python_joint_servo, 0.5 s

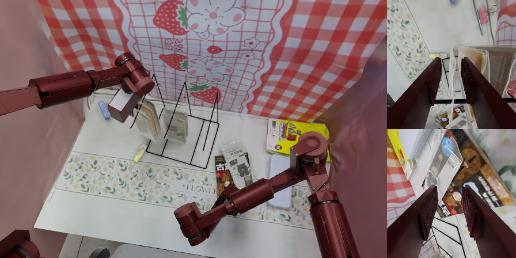R joints -3 101 -17 -109 56 117 -121, 327 -145 77, 60 -34 -72, -63 35 -69, 25. L joints 139 -83 -126 -79 -133 63 -114, 528 231 255, 5 14 -99, 94 -34 0, 22. Camera 85 -44 1146, 41 6 -91, 14 -99 0
right.servo_j([-0.047, 1.768, -0.296, -1.909, 0.969, 2.046, -2.110])
right.gripper.move(0.025)
left.servo_j([2.435, -1.456, -2.199, -1.377, -2.318, 1.097, -1.998])
left.gripper.move(0.022)

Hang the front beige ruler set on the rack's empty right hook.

right.gripper.move(0.024)
left.servo_j([2.443, -1.459, -2.193, -1.379, -2.315, 1.088, -2.001])
left.gripper.move(0.021)
